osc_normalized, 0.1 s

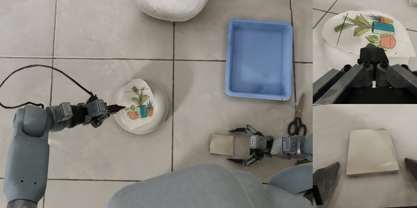R 164 -260 5, 32 76 -56, 92 -39 0, 90. L 370 38 97, -1 -85 -53, -100 0 1, 0. Camera 96 12 1440, 19 -6 -98, -29 -96 0

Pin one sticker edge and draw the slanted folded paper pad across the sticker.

[-0.001, 0.000, 0.014, 0.000, 0.000, 0.000, -0.69, 0.000, 0.000, 0.000, 0.000, 0.000, 0.000, 1.00]
